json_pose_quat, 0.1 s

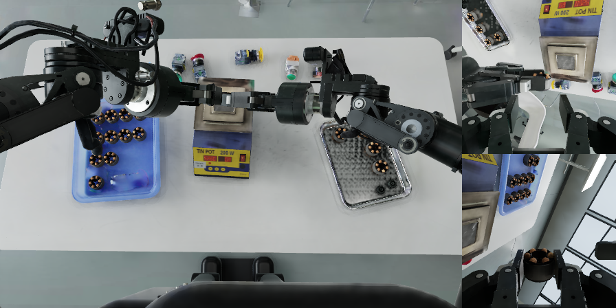R 425 31 242, 22 89 -39, -33 44 83, 34. L 400 68 309, 34 -45 -83, 21 89 -40, 51. Camera 135 1 859, 28 3 -96, 2 -100 -3
{"right": {"position": [0.425, 0.031, 0.242], "rotation": [0.184, -0.081, 0.830, 0.521], "gripper": 0.034}, "left": {"position": [0.400, 0.068, 0.309], "rotation": [0.192, 0.067, 0.954, -0.221], "gripper": 0.051}}

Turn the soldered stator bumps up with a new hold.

{"right": {"position": [0.425, 0.029, 0.240], "rotation": [0.058, 0.114, 0.827, 0.547], "gripper": 0.022}, "left": {"position": [0.397, 0.068, 0.304], "rotation": [0.210, 0.066, 0.951, -0.219]}}
